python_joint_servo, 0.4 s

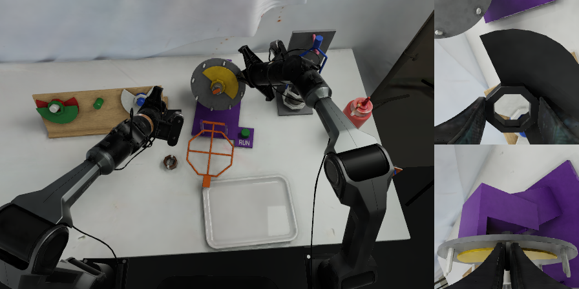R joints 16 121 -102 34 42 39, 525 -85 184, 49 51 -70, -49 -50 -71, 5. L joints -25 96 -60 35 18 59, 422 152 167, 71 -11 -70, -63 35 -69, 42. Camera -5 -8 871, 42 0 -91, -2 -100 -1
right.servo_j([0.285, 2.116, -1.788, 0.600, 0.736, 0.680])
right.gripper.move(0.005)
left.servo_j([-0.428, 1.680, -1.048, 0.602, 0.313, 1.028])
left.gripper.move(0.042)

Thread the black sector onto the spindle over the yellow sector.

right.servo_j([0.287, 2.120, -1.799, 0.601, 0.752, 0.685])
right.gripper.move(0.000)
left.servo_j([-0.604, 1.804, -1.206, 0.854, 0.462, 0.662])
left.gripper.move(0.030)
